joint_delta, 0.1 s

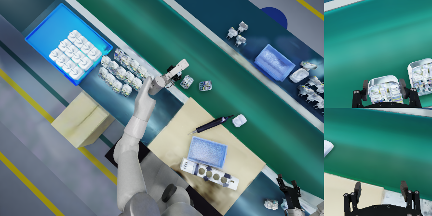R joints -5 13 24 -116 -14 55 53, 460 -328 176, 77 23 -60, 26 -97 -3, 71. L joints -18 36 -4 -69 -3 38 -33, 566 477 88, 72 -2 -69, -17 -97 -15, 58. Camera 273 351 916, 8 6 -100, 65 -76 0

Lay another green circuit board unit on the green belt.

L469483506533506500519459
